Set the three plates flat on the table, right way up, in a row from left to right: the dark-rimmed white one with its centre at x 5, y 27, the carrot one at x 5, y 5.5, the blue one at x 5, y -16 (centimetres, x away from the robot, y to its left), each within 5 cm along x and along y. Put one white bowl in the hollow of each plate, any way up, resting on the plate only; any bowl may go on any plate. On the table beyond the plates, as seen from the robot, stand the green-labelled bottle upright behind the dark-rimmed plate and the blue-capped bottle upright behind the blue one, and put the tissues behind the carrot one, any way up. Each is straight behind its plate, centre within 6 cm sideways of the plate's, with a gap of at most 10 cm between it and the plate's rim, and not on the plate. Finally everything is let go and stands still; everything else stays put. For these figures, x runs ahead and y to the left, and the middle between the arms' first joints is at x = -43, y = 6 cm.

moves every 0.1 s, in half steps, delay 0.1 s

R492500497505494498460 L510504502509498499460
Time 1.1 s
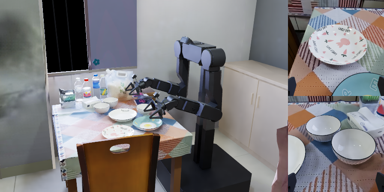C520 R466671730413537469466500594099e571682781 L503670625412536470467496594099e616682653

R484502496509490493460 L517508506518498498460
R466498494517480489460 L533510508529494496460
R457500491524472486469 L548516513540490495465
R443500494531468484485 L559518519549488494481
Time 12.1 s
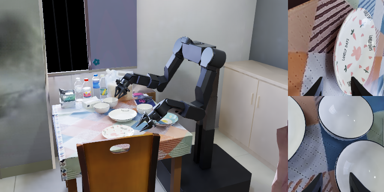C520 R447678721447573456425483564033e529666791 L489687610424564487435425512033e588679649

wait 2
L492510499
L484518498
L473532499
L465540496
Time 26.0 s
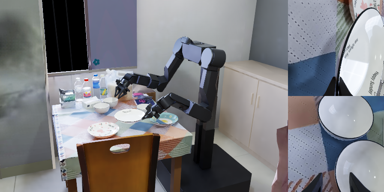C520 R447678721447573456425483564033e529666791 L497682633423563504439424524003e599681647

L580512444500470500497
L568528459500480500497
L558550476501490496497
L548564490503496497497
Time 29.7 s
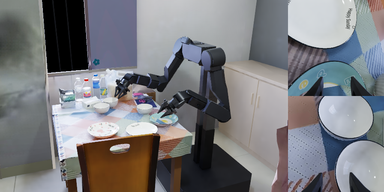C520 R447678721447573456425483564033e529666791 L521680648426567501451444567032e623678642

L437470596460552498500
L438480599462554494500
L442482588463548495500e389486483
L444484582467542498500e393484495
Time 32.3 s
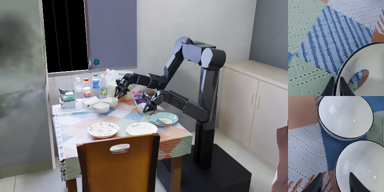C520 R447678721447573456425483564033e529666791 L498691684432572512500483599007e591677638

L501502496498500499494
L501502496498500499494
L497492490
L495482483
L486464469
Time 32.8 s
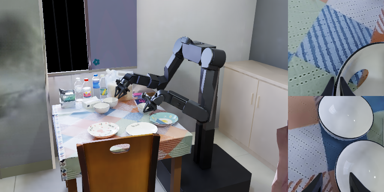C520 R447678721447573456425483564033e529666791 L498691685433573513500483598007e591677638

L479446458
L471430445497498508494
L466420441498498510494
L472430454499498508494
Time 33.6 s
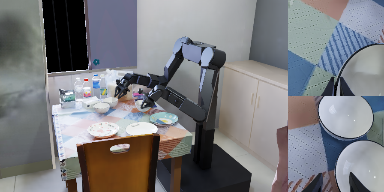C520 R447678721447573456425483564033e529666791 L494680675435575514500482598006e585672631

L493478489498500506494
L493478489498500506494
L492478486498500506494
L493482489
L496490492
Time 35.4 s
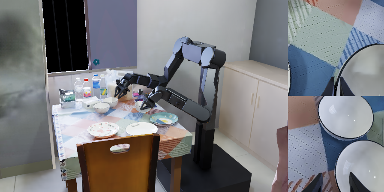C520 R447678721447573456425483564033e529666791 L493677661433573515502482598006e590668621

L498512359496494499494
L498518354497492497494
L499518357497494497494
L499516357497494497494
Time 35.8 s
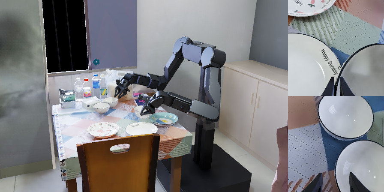C520 R447678721447573456425483564033e529666791 L493677637432572515504482598006e598660608

L500518366498492495494
L500520377499492496494
L502528413501494496494e511486487
L503536433499494496494e508496496
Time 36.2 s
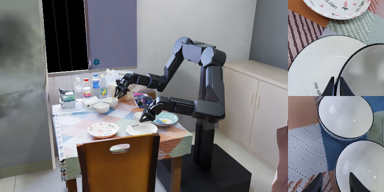C520 R447678721447573456425483564033e529666791 L493678615433572514503483599006e603652600

L503544469
L505552485501496496494
L506550496
L508554503502498494494
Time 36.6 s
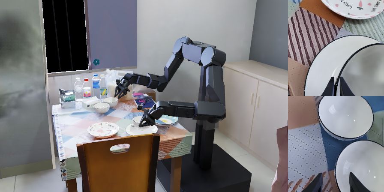C520 R447678721447573456425483564033e529666791 L492682608431571513502484599006e603652599

L509546503503498492527
L507534509505500493527
L506526513504500495521
L507526511
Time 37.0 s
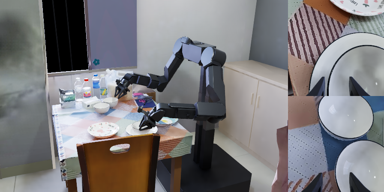C520 R447678721447573456425483564033e529666791 L492684606431572511501485599030e604652599

L506526513
L506526513
L507524511
L506520507
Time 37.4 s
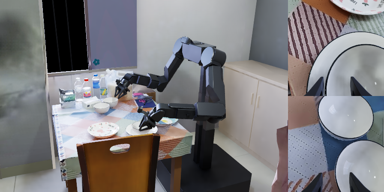C520 R447678721447573456425483564033e529666791 L493686607432572512500484599032e604652600

L502510501
hold
hold
hold
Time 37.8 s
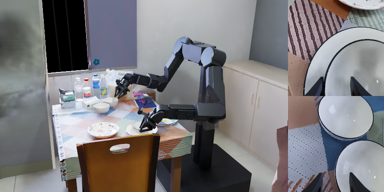C520 R447678721447573456425483564033e529666791 L493687607433573512500483599032e604653600

hold
L504486499
L508470495
L511446493497502501500
L513430494494502504500
L501422503482504504500
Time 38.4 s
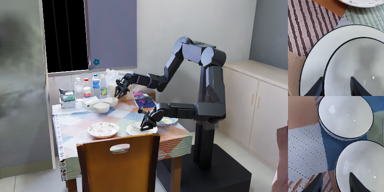C520 R447678721447573456425483564033e529666791 L495685609435575513500482598032e604652600

L492426523472508500500
L471432549465514502500
L460438562461516503500
L442466583456518497500
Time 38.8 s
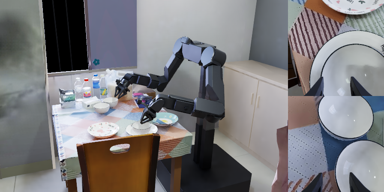C520 R447678721447573456425483564033e529666791 L494675611438578499502504600032e599650598

L426484598451522495500
L414502603449522494500
L412518589448518492500
L415534582449516488500
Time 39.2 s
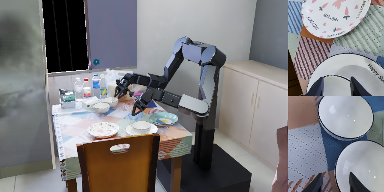C520 R447678721447573456425483564033e529666791 L479673629439576476515540590032e578650605

L414534579447516489500
L420532569450514490500
L426530558455512490500
L441530527467506492500
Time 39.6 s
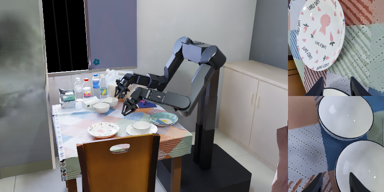C520 R447678721447573456425483564033e529666791 L462681647440566455530571564032e555648620

L449528505479504494500
L463524478488500498500
L471518468494496498500
L483506477
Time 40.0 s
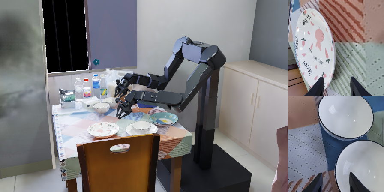C520 R447678721447573456425483564033e529666791 L455687648441564451533575557032e548646627

L488492487
L491486497
L491484497
L492486497
L492486497
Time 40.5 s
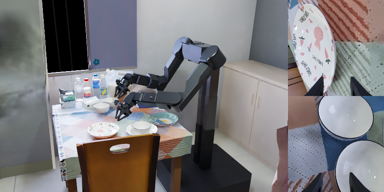C520 R447678721447573456425483564033e529666791 L454688646443564449533575557032e547646627

L492488497
L496494499
hold
hold
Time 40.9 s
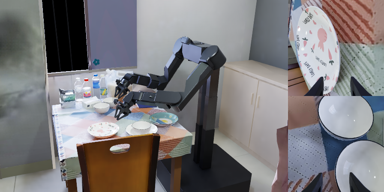C520 R447678721447573456425483564033e529666791 L453687646442564449533575557032e546645627

hold
L491512497
L484526492
L476538478
L472540466
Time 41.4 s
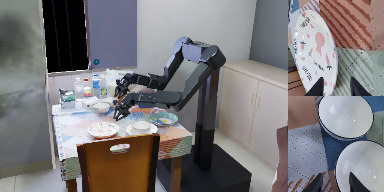C520 R447678721447573456425483564033e529666791 L451690646441564451533575557032e545645629

L480528467
L488520474
L494510487500498500468
L499504496500498500468
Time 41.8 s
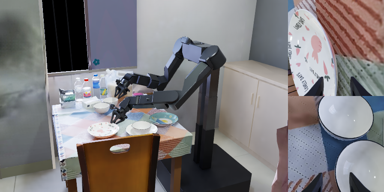C520 R447678721447573456425483564033e529666791 L447695642441564450533575557025e543644631

L501500498500500500482
hold
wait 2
L506490507
L509478516
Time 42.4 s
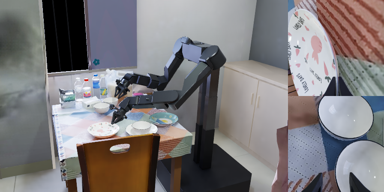C520 R447678721447573456425483564033e529666791 L447695642442564449533575557003e543644632

L516462538
L522448557
L517450553502504507497
L513458539500504506497
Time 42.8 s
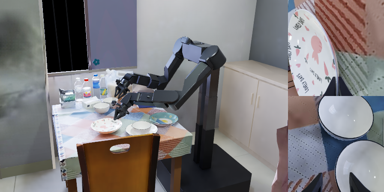C520 R447678721447573456425483564033e529666791 L451688651442565450534574558003e543645632

L510478514
L503490503
L502494494
L501494492
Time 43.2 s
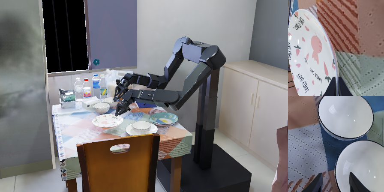C520 R447678721447573456425483564033e529666791 L452686654442565450534575558003e544645632

L501494492
L501494492
L500496494
L499496496
hold
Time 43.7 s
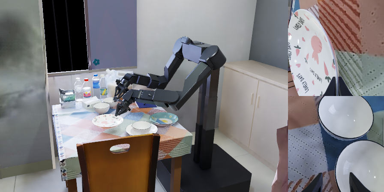C520 R447678721447573456425483564033e529666791 L452686653442564450533575557003e544645631

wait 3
L507500515500502500497
L514500531500506500497
L534502557502514501497
L551504570500516500497
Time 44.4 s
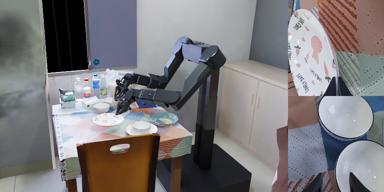C520 R447678721447573456425483564033e529666791 L454685656440563451534576556003e545646631

L577506579503522499497
L596506586503526499497
L608502584502526501497
L611502585504528499497e563552495
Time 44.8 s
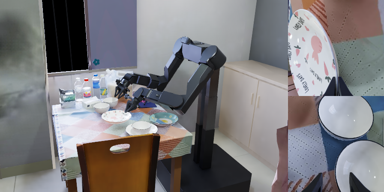C520 R447678721447573456425483564033e529666791 L469686670435563458541576550003e552653630

L600498581504526501497e559550502
L595500573508520501497
L567508550504516501497
L545514534502512501497
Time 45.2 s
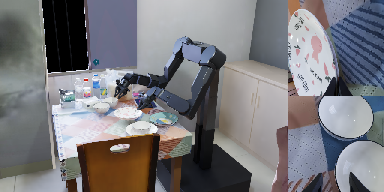C520 R447678721447573456425483564033e529666791 L489687684429563470549576543003e562661629

L524528515
L510536508e532528518
L502538501e531528520
L503542497504494495497
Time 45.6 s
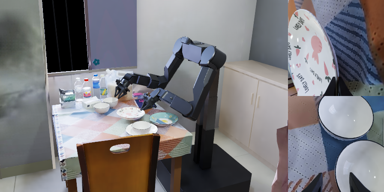C520 R447678721447573456425483564033e529666791 L493691687426562473549577540003e567664630

L499526504501498496531
L496506505501498498531
L497506508501500498523
L497506509501500498505
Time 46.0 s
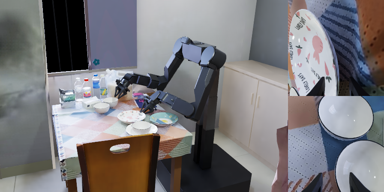C520 R447678721447573456425483564033e529666791 L494695686427563472550576541031e569666631

L499506508
L498504510
L497504508
L499506502
